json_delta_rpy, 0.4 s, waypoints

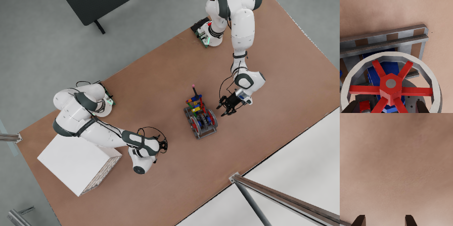R 449 -273 105, -27 56 -78, -87 -49 -6, 42. L 527 160 161, 10 -71 -69, 95 -15 28, 59. Camera 547 -258 1466, -16 9 -98, 56 83 -1

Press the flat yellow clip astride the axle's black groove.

{"right": {"position": {"x": -39.3, "y": -96.9, "z": -6.9}, "rotation": {"roll": -9.9, "pitch": -4.1, "yaw": 43.7}}, "left": {"position": {"x": 0.0, "y": 1.1, "z": 0.7}, "rotation": {"roll": 0.2, "pitch": -0.9, "yaw": 0.2}}}
